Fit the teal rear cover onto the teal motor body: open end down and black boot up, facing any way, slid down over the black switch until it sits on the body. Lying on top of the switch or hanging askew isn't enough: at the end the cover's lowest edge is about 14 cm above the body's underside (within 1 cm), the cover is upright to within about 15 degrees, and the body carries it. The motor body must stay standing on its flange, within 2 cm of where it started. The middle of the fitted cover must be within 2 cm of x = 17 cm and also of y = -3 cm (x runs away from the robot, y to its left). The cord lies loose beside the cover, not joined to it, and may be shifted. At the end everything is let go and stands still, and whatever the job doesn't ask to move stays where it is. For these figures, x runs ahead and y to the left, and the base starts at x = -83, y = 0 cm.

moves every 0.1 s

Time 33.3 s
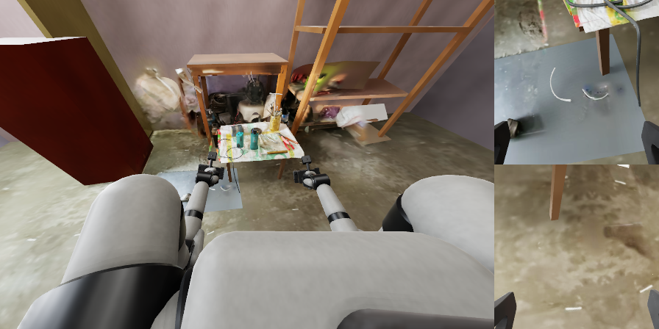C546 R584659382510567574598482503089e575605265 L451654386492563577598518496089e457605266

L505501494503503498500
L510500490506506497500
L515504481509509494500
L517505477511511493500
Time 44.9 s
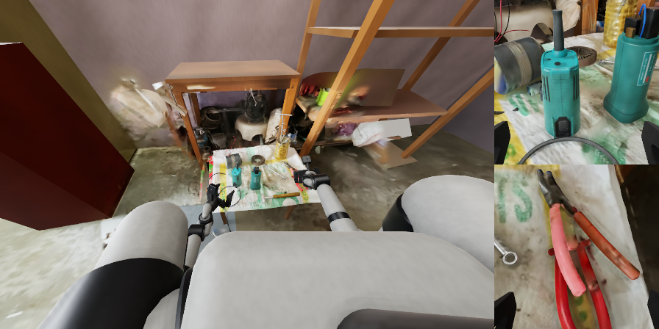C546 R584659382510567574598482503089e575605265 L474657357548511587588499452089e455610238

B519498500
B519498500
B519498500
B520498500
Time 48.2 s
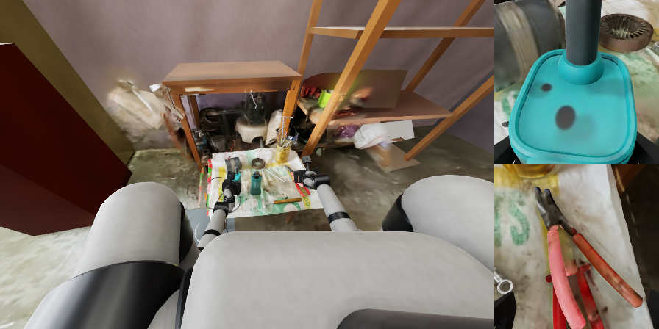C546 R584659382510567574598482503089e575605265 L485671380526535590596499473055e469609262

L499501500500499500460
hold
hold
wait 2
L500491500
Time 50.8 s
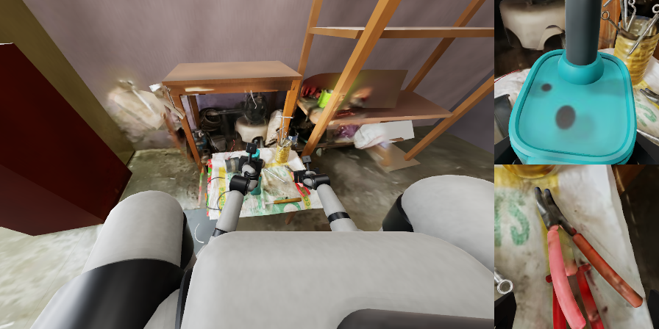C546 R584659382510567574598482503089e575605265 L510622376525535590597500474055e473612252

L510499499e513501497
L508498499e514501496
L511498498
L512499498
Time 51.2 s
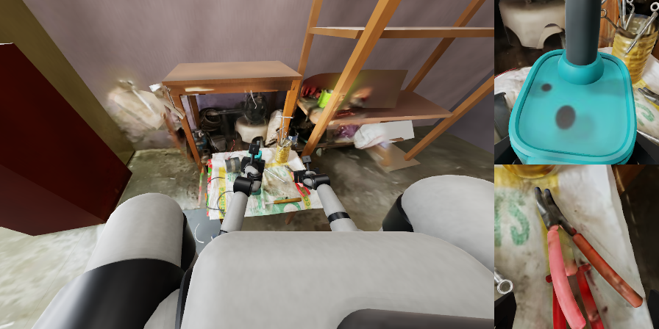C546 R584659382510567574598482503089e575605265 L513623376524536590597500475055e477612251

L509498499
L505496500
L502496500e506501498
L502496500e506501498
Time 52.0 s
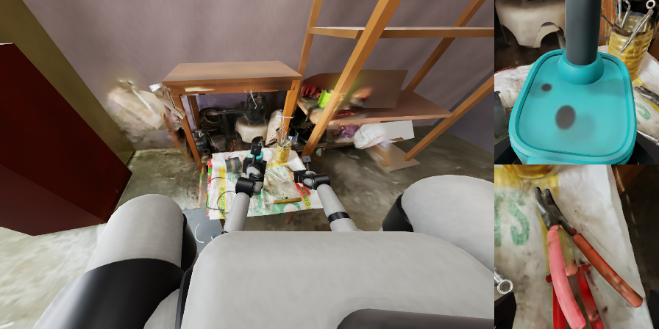C546 R584659382510567574598482503089e575605265 L515624375524536590597500474055e479612251

L501497500
L500497500
hold
hold
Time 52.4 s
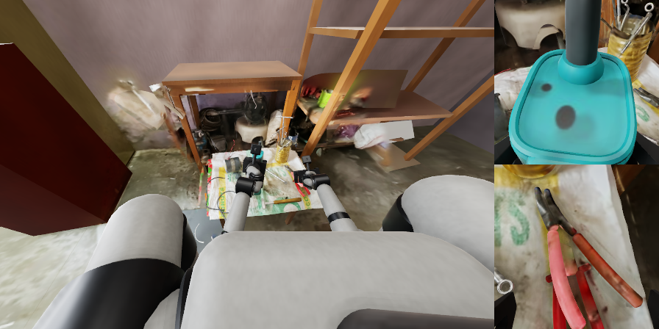C546 R584659382510567574598482503089e575605265 L515623375525535590597500474055e479612251

hold
hold
L500503500
L500506499
L500509498
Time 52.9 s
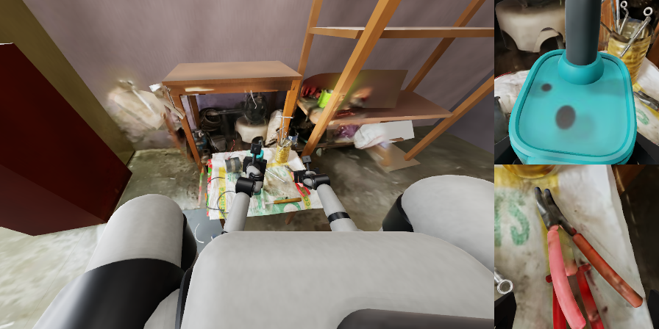C546 R584659382510567574598482503089e575605265 L515622376525534591597500474055e479612251

L499512498
L499514499
L499513499e506501496
L498513499e507501496
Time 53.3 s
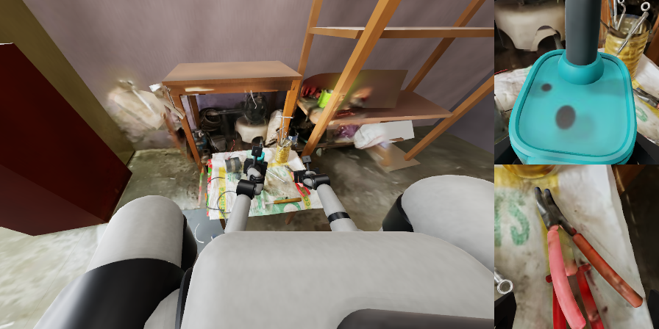C546 R584659382510567574598482503089e575605265 L516625375526534591596500473055e480612250

L497513500
L496514500
L497513500
L497513500
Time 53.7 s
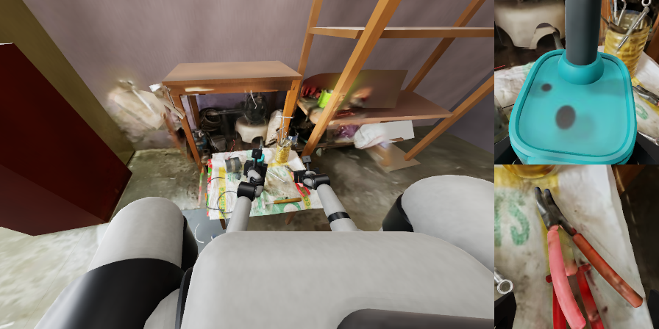C546 R584659382510567574598482503089e575605265 L516628375526534591596499473055e481612249

L496513500
L496513500
L496513500
L497513500
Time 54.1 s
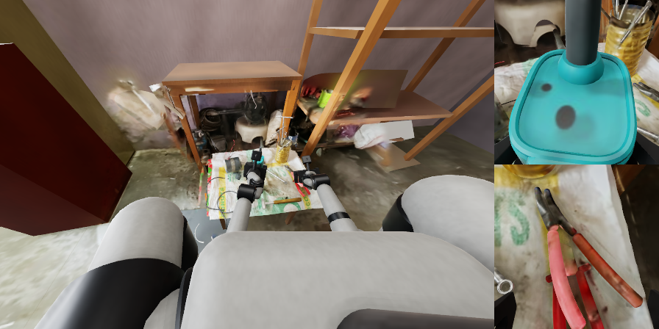C546 R584659382510567574598482503089e575605265 L516631375526534591596500473055e481612249

L497513500
L497513500
L496513500
Re500500500 L497510500e497500501
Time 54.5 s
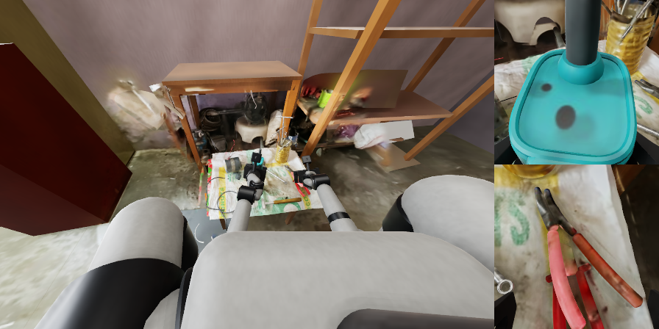C546 R584659382510567574598482503089e575605265 L516634375525534591596500473055e481612249

L497510499
L497512499
L498513499
L497513498
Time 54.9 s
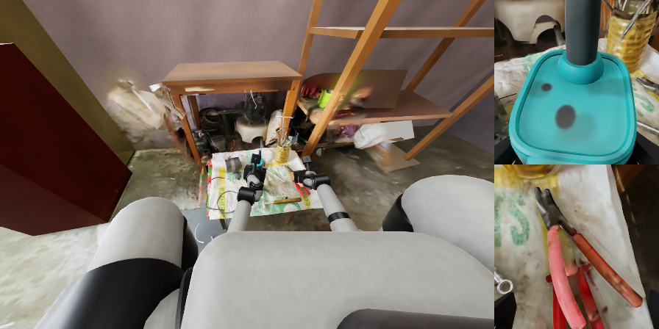C546 R584659382510567574598482503089e575605265 L516636375525533591596500473055e481612249

L497511497
L497513496
L498513496
L497515496
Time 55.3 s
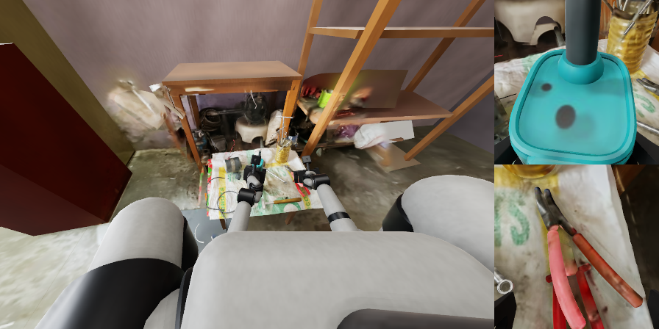C546 R584659382510567574598482503089e575605265 L516637375525532591596500474055e481612249

L497516496
L497518494497500501490
L500500500500500500490
L500500500
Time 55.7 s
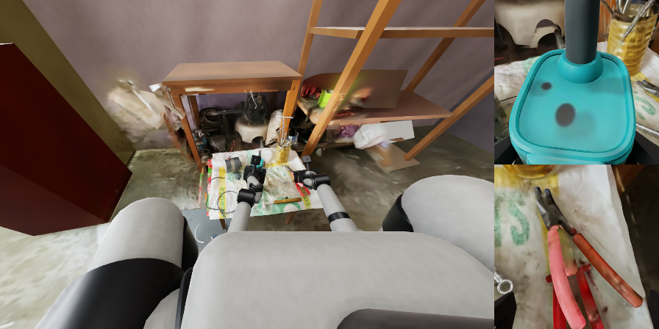C546 R584659382510567574598482503089e575605265 L516636375525531592596500473055e481612249

L499502500
L498505499
L498505498499500500520
L498505498499500500520
L499505499499500500518
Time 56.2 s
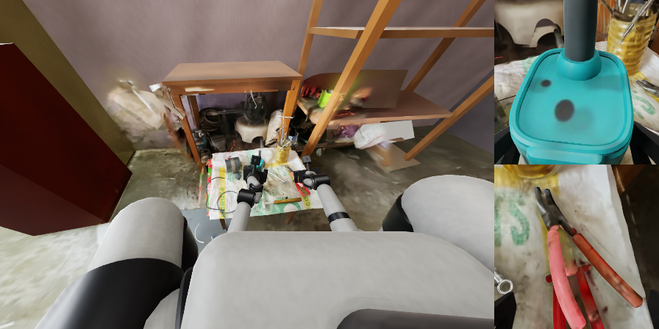C546 R584659382510567574598482503089e575605265 L516637375525531592596500473072e481612248

L499503500
L499502500
hold
hold
L498500492500500500517
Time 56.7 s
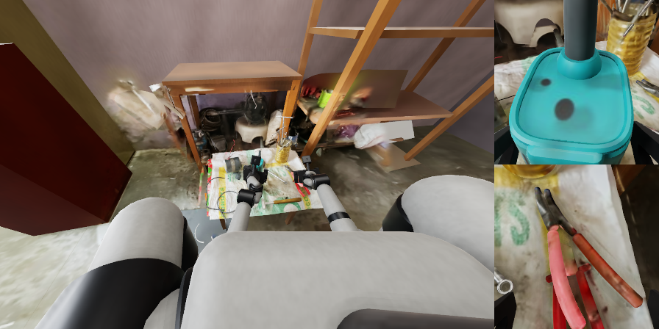C546 R584659382510567574598482503089e575605265 L515637375526531592596500473076e480613247

L496499484500500500517
L492496473500500500510
L492497465
L496498473
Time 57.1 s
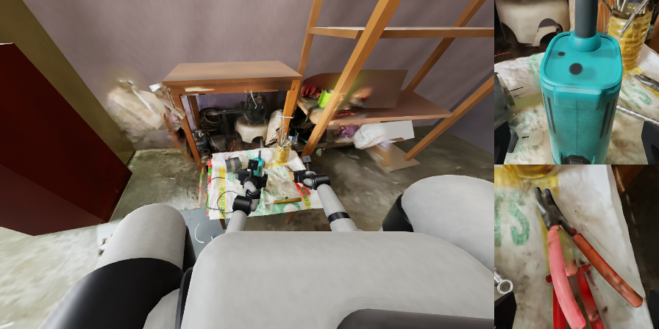C546 R584659382510567574598482503089e575605265 L512635367525530592596500473089e477613240

L497501476
L496497478
L495494478
L497500482e501498481
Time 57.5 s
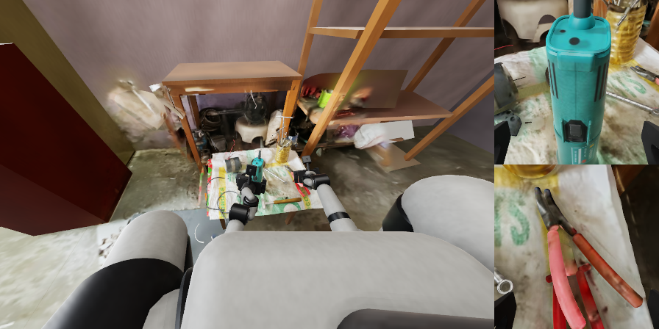C546 R584659382510567574598482503089e575605265 L510634359526531592596500473089e474613232

L498499486e502498485
L498498488
L498496490
L499499491
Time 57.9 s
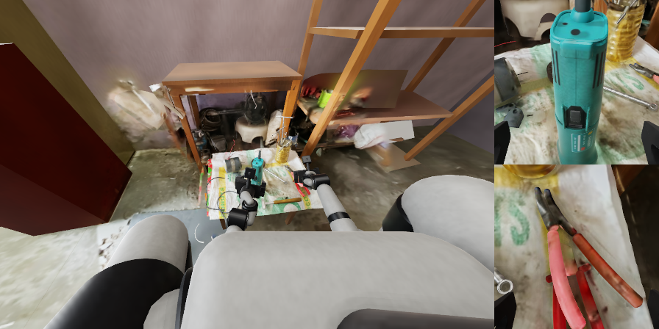C546 R584659382510567574598482503089e575605265 L509633354525531592596499474089e474612227

L499499491
L498498492
L498498492
L499499494
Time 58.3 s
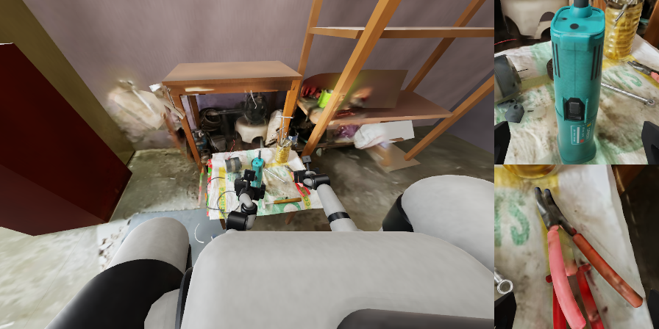C546 R584659382510567574598482503089e575605265 L508633351526531592596499473089e473612224

L499499496
L499498499
hold
hold
hold
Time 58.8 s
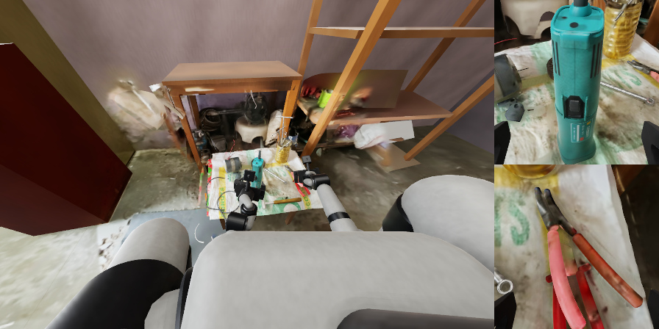C546 R584659382510567574598482503089e575605265 L508633350525531592596499473089e473611223

hold
hold
hold
hold
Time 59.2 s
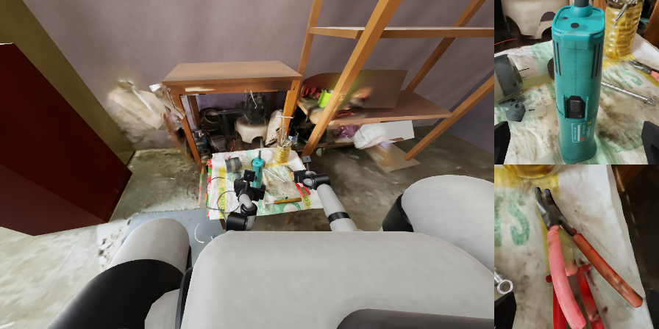C546 R584659382510567574598482503089e575605265 L508633350525531592596500474089e473611223

hold
hold
hold
hold
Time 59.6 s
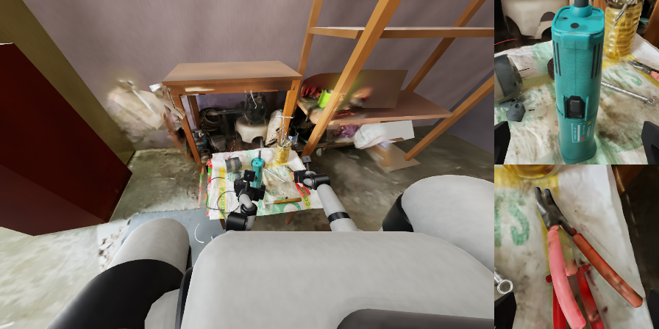C546 R584659382510567574598482503089e575605265 L508633350525531592596500473089e473611223

hold
hold
hold
hold
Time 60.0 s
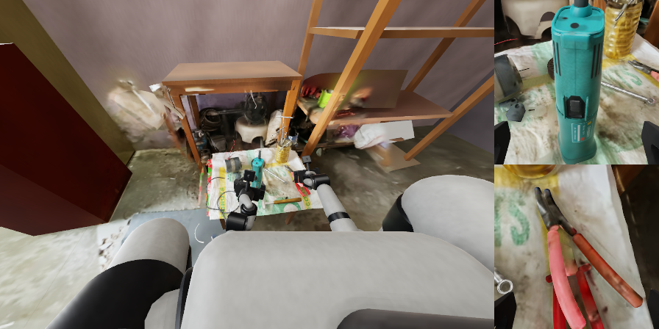C546 R584659382510567574598482503089e575605265 L508633350525531592596500473089e473611223

done
